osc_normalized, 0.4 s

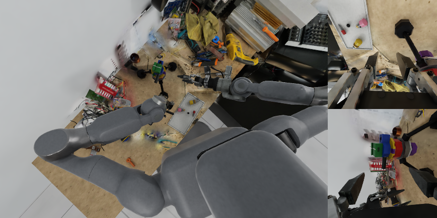R 379 -90 234, 59 73 -36, -11 -37 -92, 88. L 312 1 151, 18 -35 -92, 84 54 -4, 36. Camera 172 95 1094, 11 -5 -99, -39 -92 0

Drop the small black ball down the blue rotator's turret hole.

[-0.018, -0.061, 0.010, 0.040, -0.032, 0.053, -1.00, -0.247, -0.210, -0.183, 0.199, 0.133, 0.126, 0.18]
